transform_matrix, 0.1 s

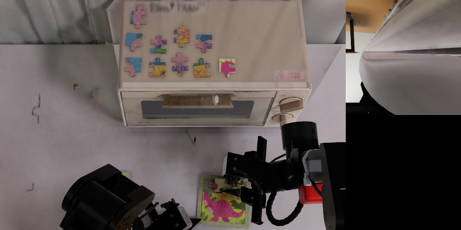R 333 -122 27, 11 70 -71, -99 17 2, 27. L 262 -49 12, 40 -84 -37, 90 43 1, 0. Camera 7 3 1112, 41 -1 -91, -3 -100 0
right matrix: -0.133 -0.985 0.108 0.333 -0.695 0.171 0.698 -0.122 -0.707 0.018 -0.707 0.027; gripper: 0.027
left matrix: -0.152 0.904 0.399 0.262 0.338 0.427 -0.839 -0.049 -0.929 0.007 -0.371 0.012; gripper: 0.000

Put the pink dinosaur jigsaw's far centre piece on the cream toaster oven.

right matrix: -0.130 -0.985 0.111 0.334 -0.695 0.170 0.699 -0.122 -0.707 0.014 -0.707 0.029; gripper: 0.000
left matrix: -0.171 0.901 0.399 0.260 0.354 0.435 -0.828 -0.046 -0.919 0.000 -0.394 0.006
